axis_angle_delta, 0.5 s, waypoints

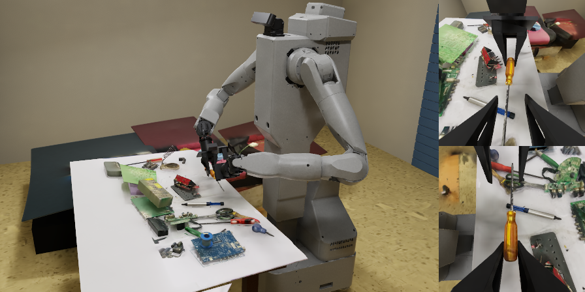R 389 10 115, 3 63 -78, 100 -6 -1, 22. L 388 119 147, -1 -84 -54, -100 1 0, 43. Camera 991 1686 888, -33 -88 -34, -93 36 0

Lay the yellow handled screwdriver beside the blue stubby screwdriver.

right position: -0.1 0.9 0.7; rotation: -0.08 -0.25 0.97 2.6; gripper: 0.8
left position: 0.2 -1.5 0.1; rotation: -0.11 -0.72 0.68 0.5; gripper: 4.4
